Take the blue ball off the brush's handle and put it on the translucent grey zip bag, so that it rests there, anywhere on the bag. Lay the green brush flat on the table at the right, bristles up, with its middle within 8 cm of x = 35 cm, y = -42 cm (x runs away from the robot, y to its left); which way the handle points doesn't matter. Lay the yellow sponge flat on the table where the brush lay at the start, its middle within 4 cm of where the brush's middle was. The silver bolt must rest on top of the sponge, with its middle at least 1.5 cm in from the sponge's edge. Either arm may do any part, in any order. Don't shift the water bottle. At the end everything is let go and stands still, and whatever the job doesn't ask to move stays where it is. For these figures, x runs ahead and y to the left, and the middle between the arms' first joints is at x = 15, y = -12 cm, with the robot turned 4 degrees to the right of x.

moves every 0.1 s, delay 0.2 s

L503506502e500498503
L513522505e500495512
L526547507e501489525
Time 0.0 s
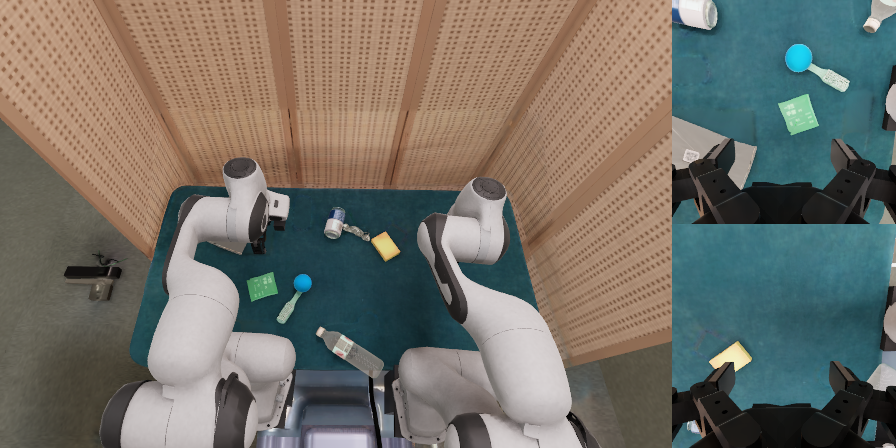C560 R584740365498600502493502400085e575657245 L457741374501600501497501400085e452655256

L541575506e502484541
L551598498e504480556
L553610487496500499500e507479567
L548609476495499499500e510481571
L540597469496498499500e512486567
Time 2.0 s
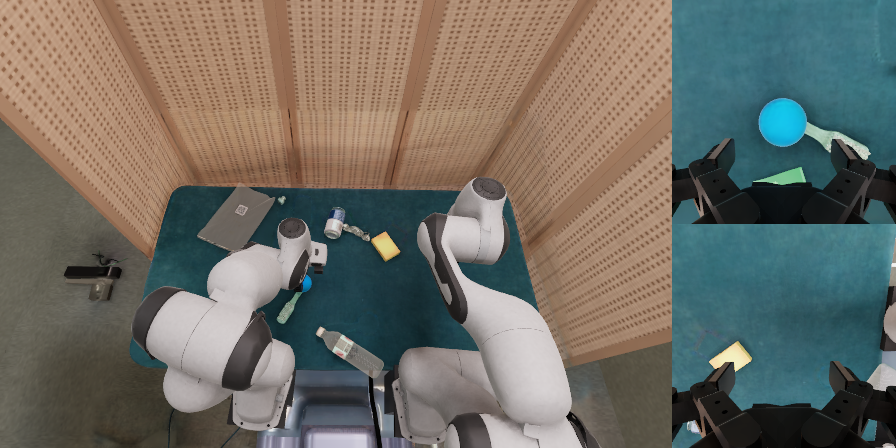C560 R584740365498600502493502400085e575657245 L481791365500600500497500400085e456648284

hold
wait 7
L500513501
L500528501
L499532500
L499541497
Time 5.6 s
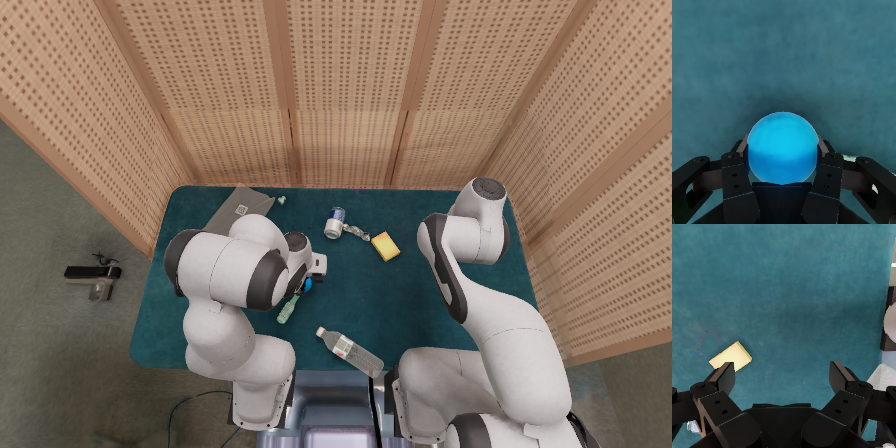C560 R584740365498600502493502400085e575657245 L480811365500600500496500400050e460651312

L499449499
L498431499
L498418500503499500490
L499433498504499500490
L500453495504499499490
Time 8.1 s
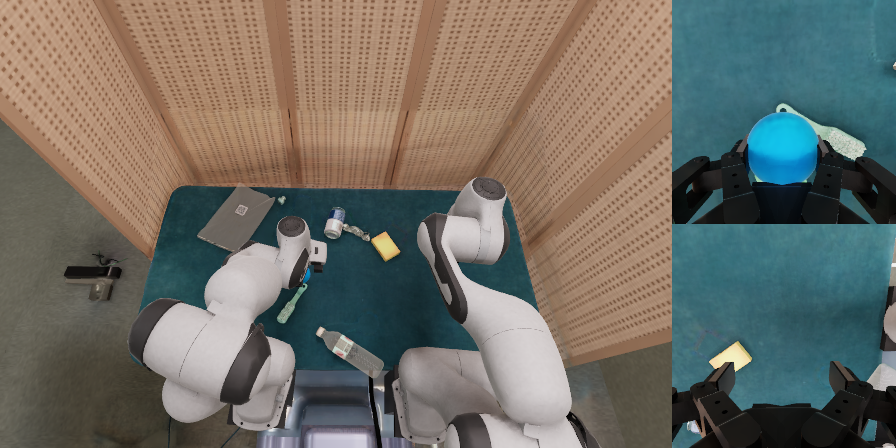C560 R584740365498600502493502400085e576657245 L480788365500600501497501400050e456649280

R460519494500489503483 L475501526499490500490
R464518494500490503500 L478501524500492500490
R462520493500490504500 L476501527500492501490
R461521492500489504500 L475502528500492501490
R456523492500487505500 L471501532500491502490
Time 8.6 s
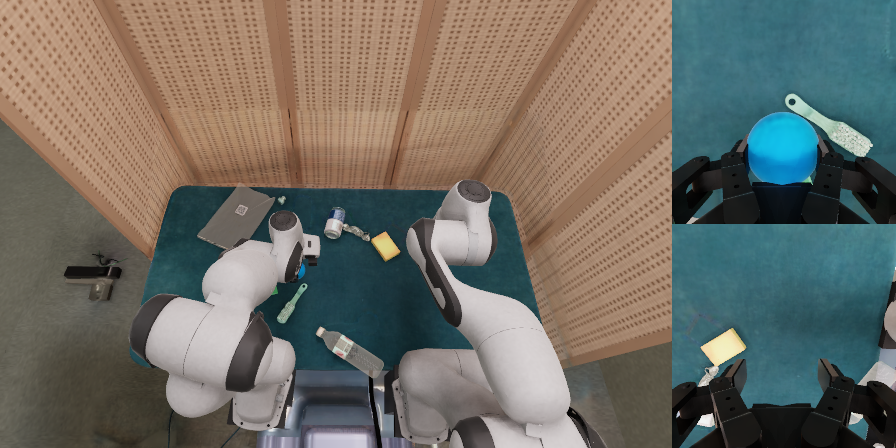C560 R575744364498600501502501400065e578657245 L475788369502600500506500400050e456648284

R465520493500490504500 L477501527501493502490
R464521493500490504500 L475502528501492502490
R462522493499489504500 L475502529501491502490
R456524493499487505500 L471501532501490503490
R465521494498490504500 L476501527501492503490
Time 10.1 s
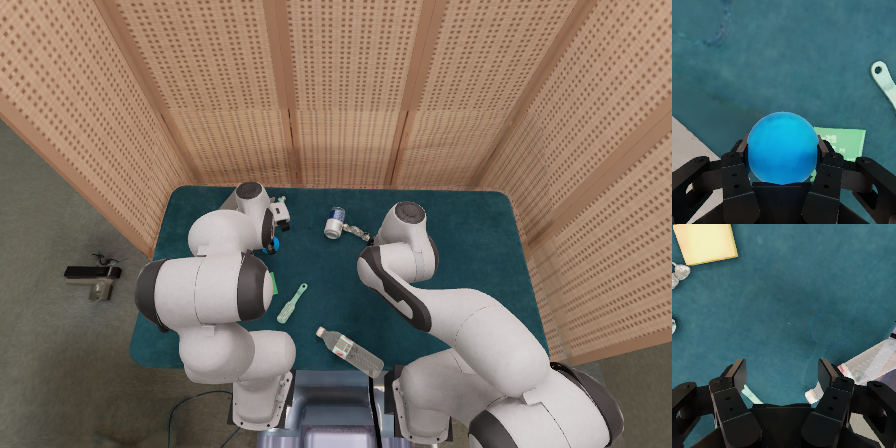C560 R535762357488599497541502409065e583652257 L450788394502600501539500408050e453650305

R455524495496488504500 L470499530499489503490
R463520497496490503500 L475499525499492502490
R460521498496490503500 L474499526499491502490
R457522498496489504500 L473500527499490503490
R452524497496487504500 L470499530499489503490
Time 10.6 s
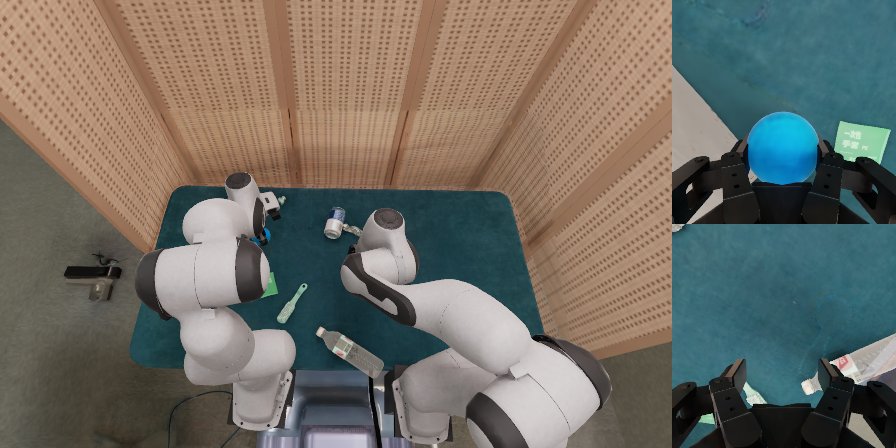C560 R523768355487599494552502415065e580650266 L442788402502600500548499412050e451651312

R462521497496490503500 L476499525500491503490
R460522497496490503500 L474499526500491503490
R457523497496489503500 L472499527499490503490
R452525496496488504500 L469498530499489503490
R461521497496491503500 L474498525499492503490
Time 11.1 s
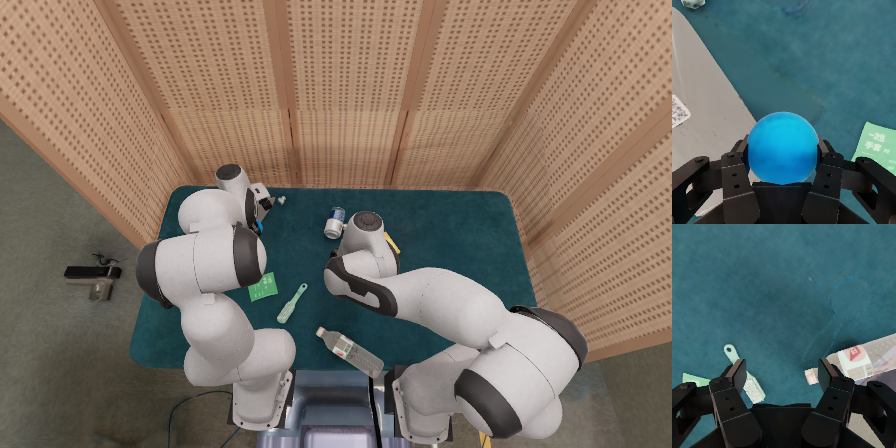C560 R511773353485598490562501421065e576648276 L435789409502600501557499418050e448653318

R459523496495490503500 L473499526499491503490
R457524497495489503500 L472501527499490502490
R452525496495488504500 L469501530500489502490
R460521497496491503500 L475500525500491502490
R459523496496491503500 L476505525500491502490
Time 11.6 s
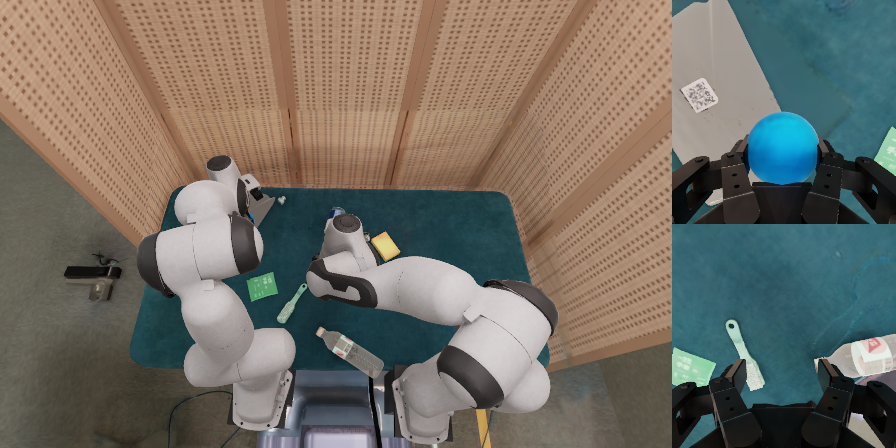C560 R497779351485598485572501431065e568649288 L425789417502600500566499425050e446657325

R457525496495489503500 L476508526499490502490
R455525495495488503500 L476511527499489502490
R461522496496491503500 L479509524499490502490
R464521497496492503500 L484512519500492501490
R469520498497492502500 L489513514500493501490
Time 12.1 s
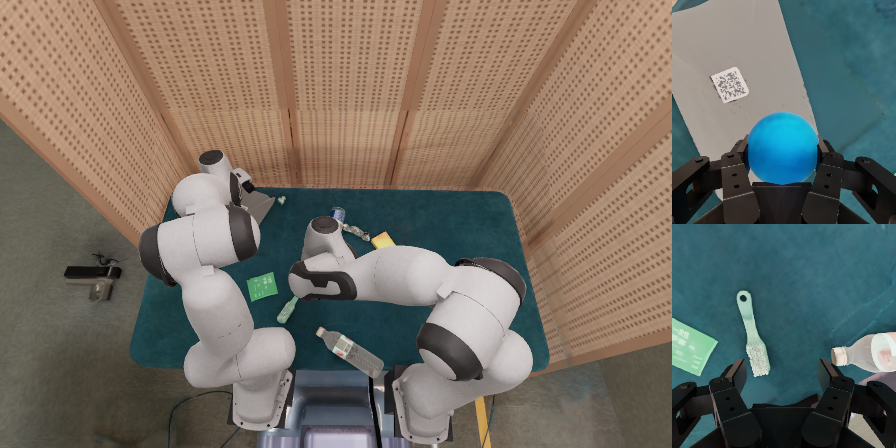C560 R485785349485597481580500439065e562651296 L418793423501600500573499432050e443660332

R472517499497493502500 L493512511500494501490
R475516499498493502500 L494510510501495501490
R478514499498494501500 L495507511502495501490
R481513500498495501500 L495505511503496501490
R484513500499495501500 L495504511503496501490
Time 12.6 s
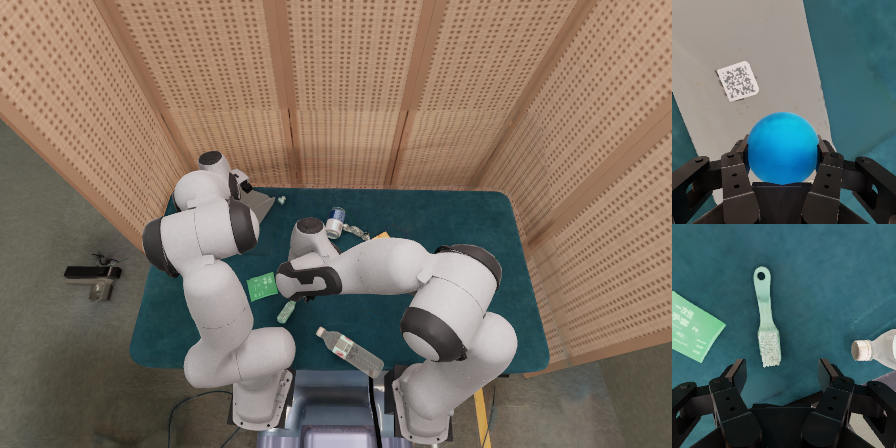C560 R477788348485596477584500445065e556654303 L416799425501600498576498435050e442664337

R486512500499495501500 L495503511503496501490
R486512500499495500500 L495503511502495501490
R486512500499495500500 L495503511502495501490
R489511500499496500500 L495501511502496501490
R492510501500496500500 L496499511503497501490
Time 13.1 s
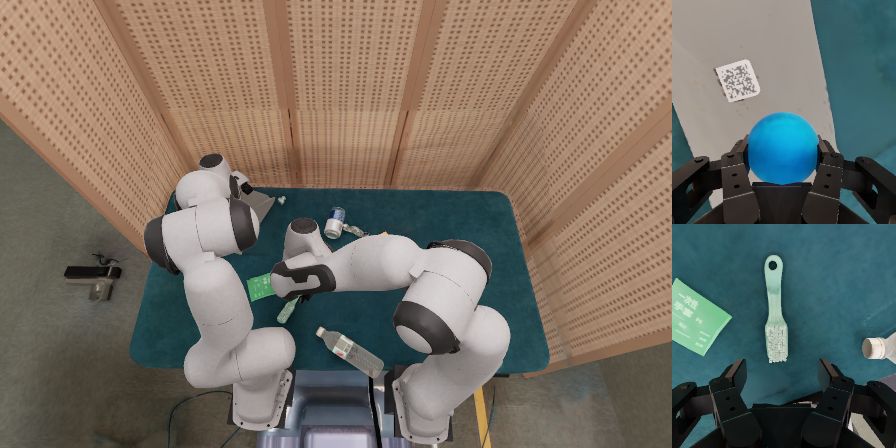C560 R473790348485596475585500448065e554655306 L416802425501600498577498436050e441665339

R495509501500497500500 L497497511503497501490
R496508502 L497496510503497501490
R496507502 L497496510503497501490
R496507502 L497496510503497501490
R497507501 L498496508502498501490
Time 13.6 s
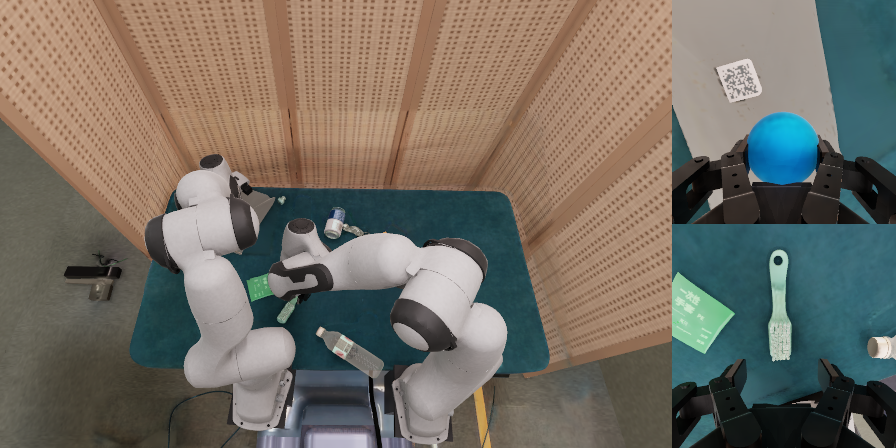C560 R472791348485596475586500449065e553656307 L416803426501600498578498437050e441666340

R497506501 L498498505
R498504501 L499499503
hold
hold
R501498500
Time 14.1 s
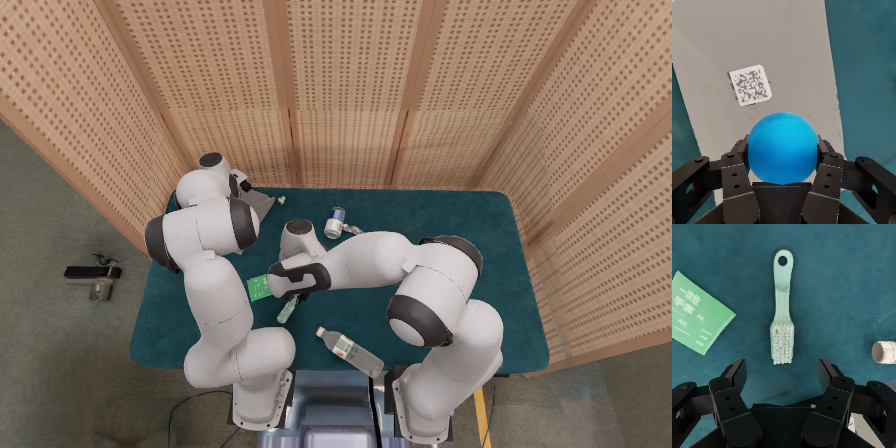C560 R471793348485596474587500450065e552657309 L415801428500600500579500439050e441666340

R501498499
R502498499
R502498499
R502498499
R502498499
R502498499
R502498499
R500512495
R497527492
R496533490
R495543488
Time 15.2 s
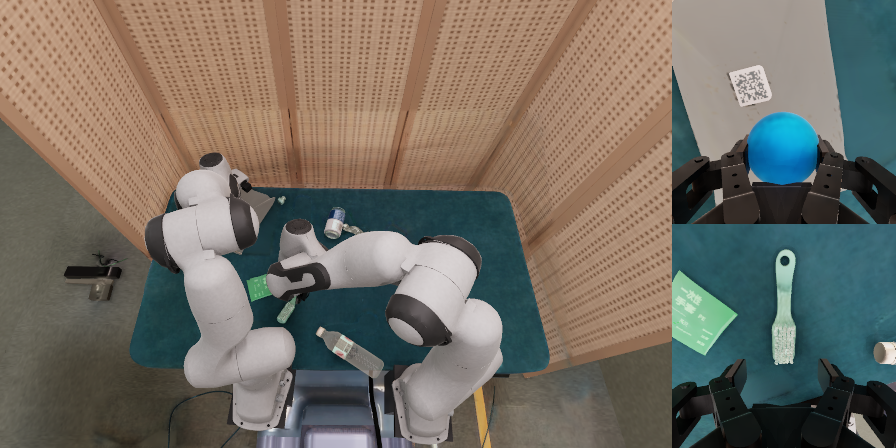C560 R470794348485596475587501450065e550658310 L415802428500600500579500439050e441666340

R494548488499502499500
R494546490
R495542491
R495532493 L500511500
R495524496 L500523500
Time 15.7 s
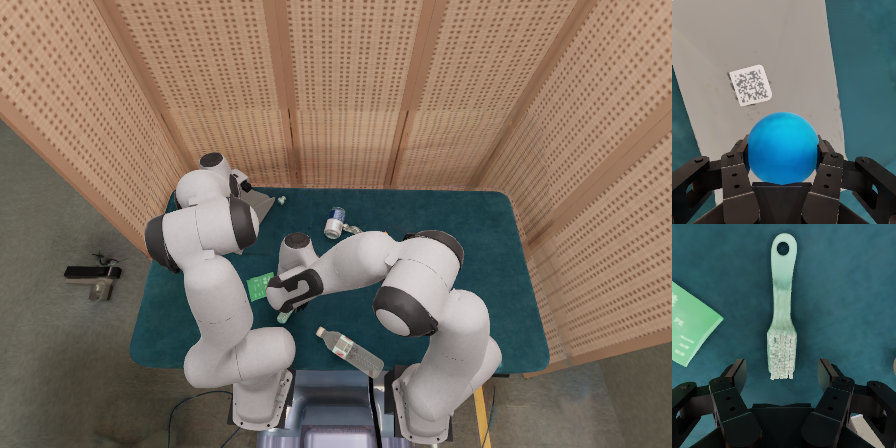C560 R469809343486596475587500451065e545663315 L415802428500600500579500439050e441667341

R495514499 L500527500
R494508501 L500528499
R494505502 L500519500
R494505502 L500510501
R495505501 L500502502
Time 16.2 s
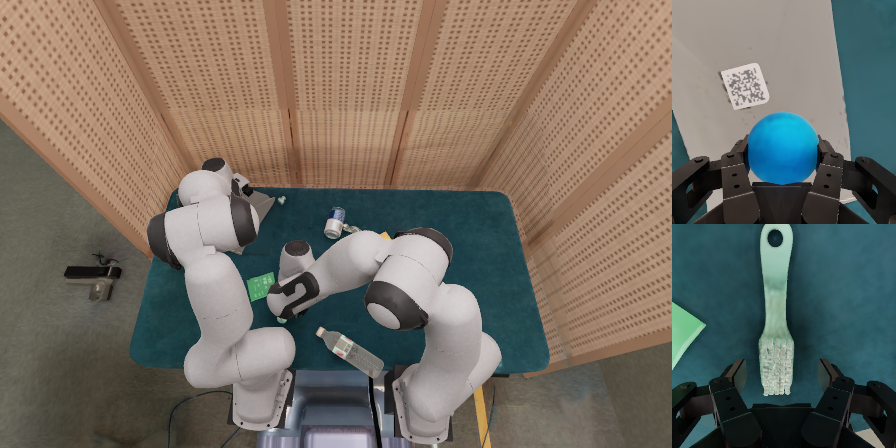C560 R469812342486596475587500451065e542665318 L415809427500600500579500438050e440669343

R495505501 L500499502
R496505501499502500460 L500499502500500499535
R496505501499502500460 L500500501500500499535
R498504501499501500460 L500500500500500499535
R499502500500501500460 L500500500500500499528
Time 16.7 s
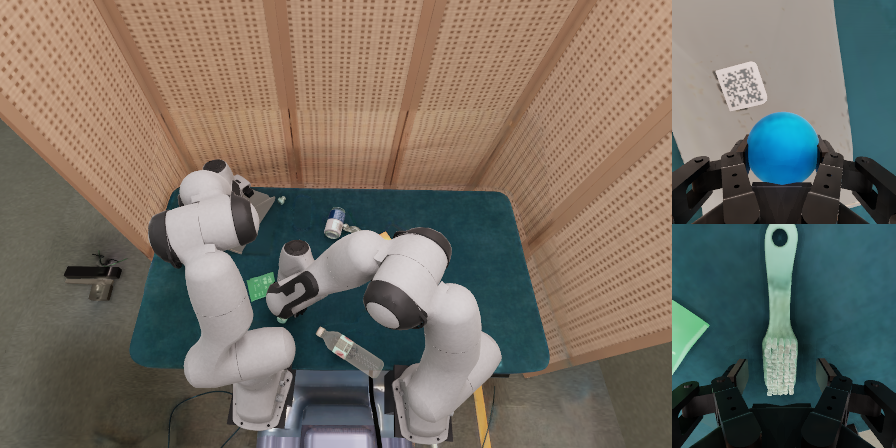C560 R468813342485596475586500450046e542666318 L415810428500600500579500438057e440670344

R500500500500500500469 L501501499500500499516
R501500500500500500473 L501501500500500500505
R501500500500500500473
R501500500500500500473
hold
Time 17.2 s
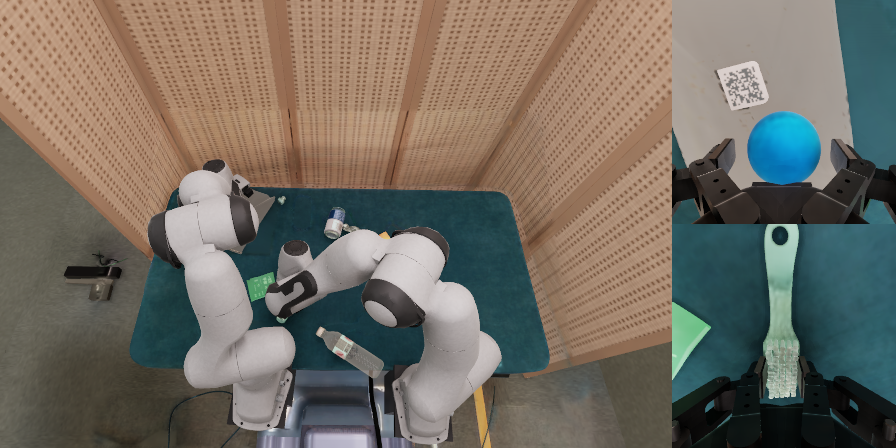C560 R467814343485596475586500449027e542666319 L415810428500600500579500439085e440670344

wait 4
R502494501 L501494500
R503488503 L500488500
R506470507 L500473500
R509452512 L499459499
R511435514 L500446496
R514424516 L500439494
R512439509 L500452492
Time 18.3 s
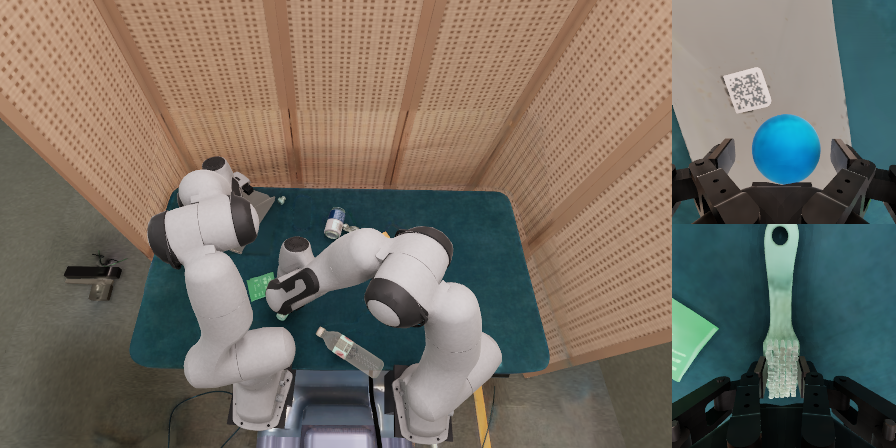C560 R468808346484595474586500449027e544664317 L415804429500600501579501438085e440668342

R511458502 L500469491
R509478496 L499486490
R508491492 L499496489
R509496491 L500499490
R508496492 L500498493
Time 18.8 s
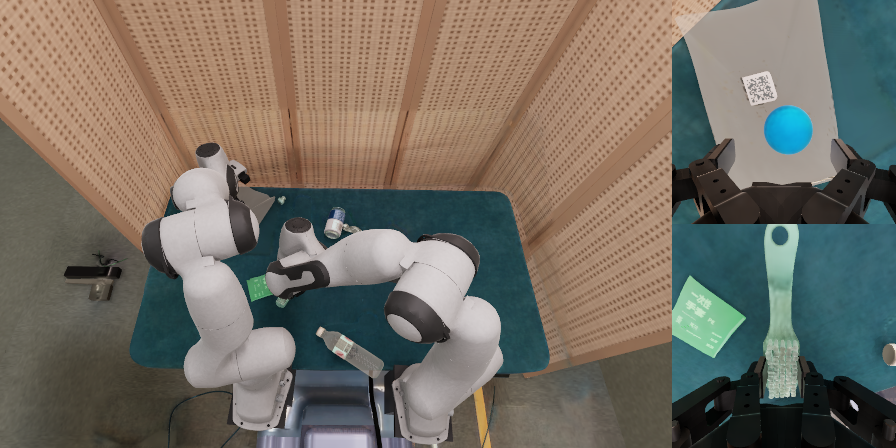C560 R469793350484596476586502449027e551658311 L415793429500600501579501438085e442663336

R507495494 L500496496
R504493496 L500494499
R503492498 L500495500
R502493499 L500497500
R501496499
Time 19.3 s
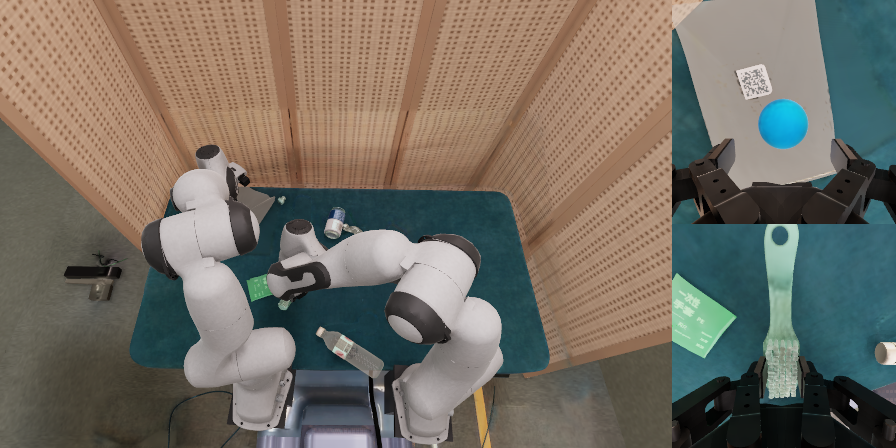C560 R471793348485596474586500449027e551658310 L415792428500600500579500439085e442662335

hold
R499502499 L499502500
R498503500 L499502501
R498503501 L499502501
R498502501 L499501501
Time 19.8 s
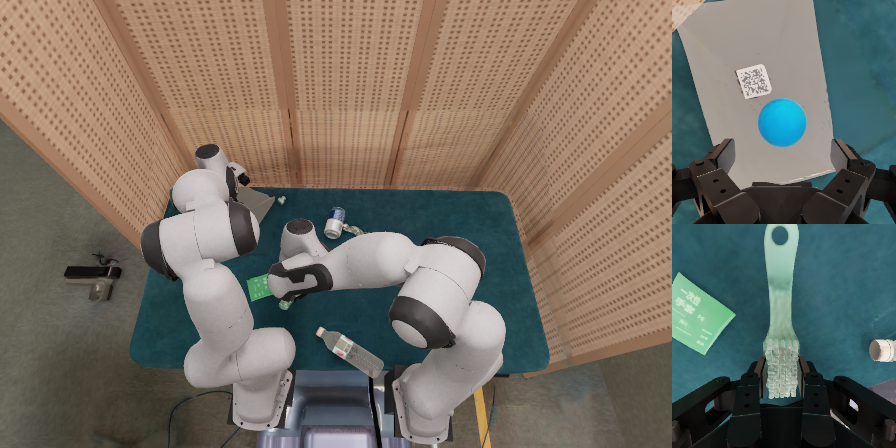C560 R471792348485596475586500449027e553657308 L415792427500600500579500439085e442662334

R498502502 L499501501
R498502502 L499501501
R498502502 L499501501
R498502502 L499501501
R513502500 L503502504501500499477
R528502499 L507502506501499499477
R541502497 L511502508502499498477
R537499497 L511502509502499498492
R541494497 L513502510503499497500
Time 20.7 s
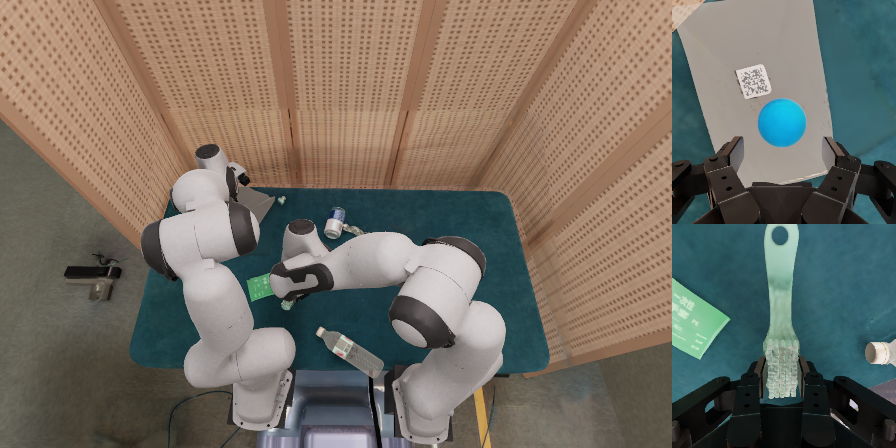C560 R476794348487596474586498449027e554656308 L416792427500600500579500439062e443662334

R543491496501499503490 L515502512504499497500
R549491495502499503490 L516502514505498496500
R539491495502499502490 L514502512504498497500
R542492495502499502490 L514503512504498496500
R543492494502499503490 L515503512504498496500
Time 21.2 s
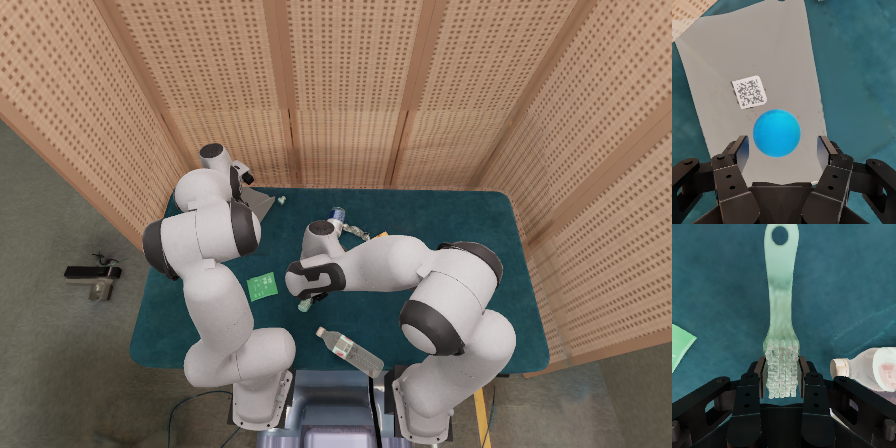C560 R490794347487596473586497448027e558653303 L420791429501600502579500439061e443662334

R548493494501498503490 L517503513505498496500
R539493495501498503490 L514504512504499497500
R541493495501499503490 L514504512504498496500
R542493494501499503490 L515504512504498496500
R548493493 L516504513505498496500
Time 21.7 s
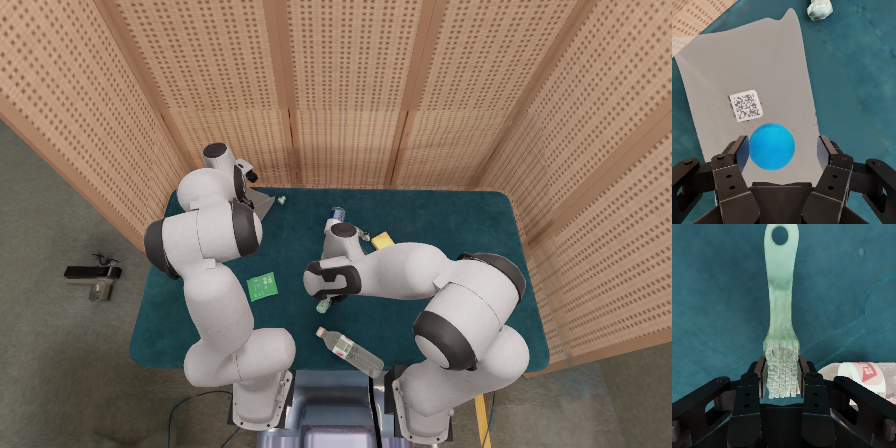C560 R504794346487596474586498448027e564651297 L423791432503600504580500439061e444662335

R539493493 L513504512504498496500
R540492493 L514504512504498496500
R542492492 L515504512504498496500
R547492492 L516504514505498496500
R538493493 L514504512504498497500
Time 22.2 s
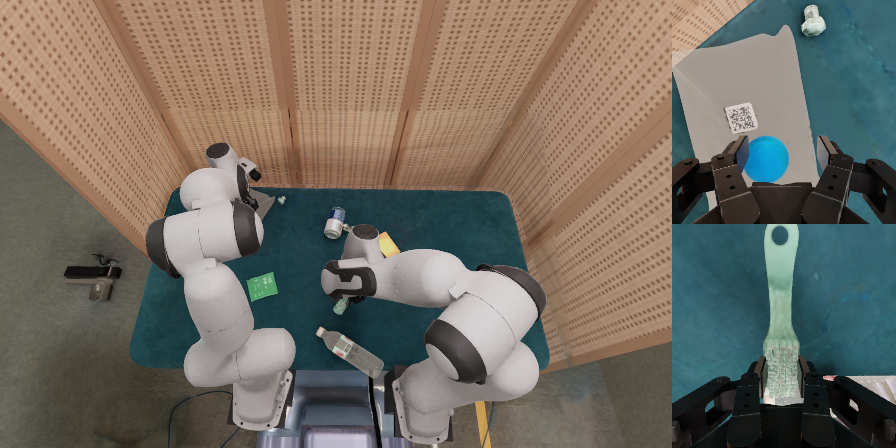C560 R518794345487596474586498448027e569649291 L427791434505600507580500440061e444662335

R540493493 L514504512504498497500
R542493492 L515504512505498496500
R548493492 L517504513505498496500
R540493493501497501490 L513504511504498496500
R543493494502497500490 L514504511504498496500
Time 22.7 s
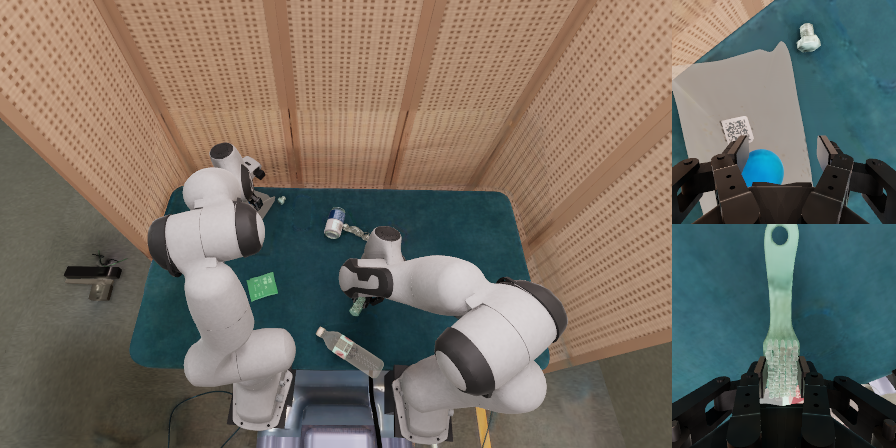C560 R534794343485595474585499447027e573648285 L432791437507599510581501441061e445662336

R546494494502497500490 L514504512504498496500
R551494493502497500490 L516503513505498496500
R542495493501497500490 L513503512504499497500
R543495493501497501490 L514503512504499497500
R545495493502496500490 L514503512504498496500
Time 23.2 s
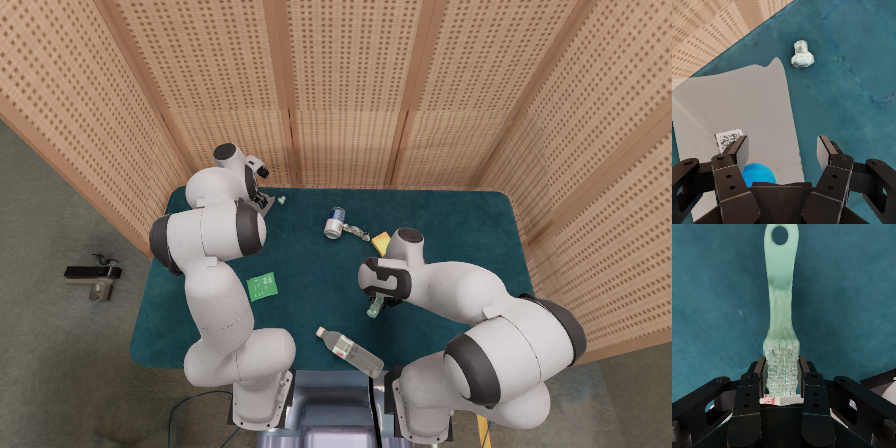C560 R547794343485595474585499447027e577648280 L436791439509599513581500442061e445663336

R551495492502496500490 L516503514505498496500
R540495493502497500490 L513504512504498496500
R541495492501497501490 L513504513504498497500
R543495492501497500490 L514504513505498496500
R550495492501497500490 L516504515505498496500
